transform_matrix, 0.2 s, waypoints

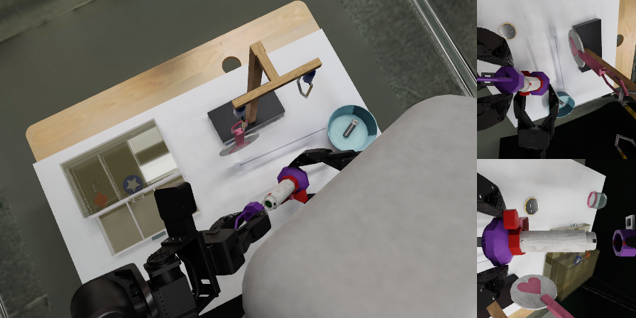R 209 -94 114, 34 78 -52, 92 -16 36, 66. L 180 23 241, 20 -61 -76, -34 -77 54, 37. Camera 157 65 1023, 16 -8 -98, -44 -90 0
right matrix: -0.205 0.918 0.339 0.209 0.601 -0.156 0.784 -0.094 0.773 0.364 -0.520 0.114; gripper: 0.066
left matrix: 0.920 -0.337 0.198 0.180 -0.151 -0.775 -0.614 0.023 0.360 0.535 -0.764 0.241; gripper: 0.037

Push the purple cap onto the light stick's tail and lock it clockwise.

right matrix: -0.205 0.918 0.340 0.209 0.604 -0.154 0.782 -0.094 0.770 0.365 -0.523 0.114; gripper: 0.025
left matrix: 0.920 -0.338 0.198 0.179 -0.150 -0.771 -0.619 0.012 0.361 0.540 -0.760 0.233; gripper: 0.000
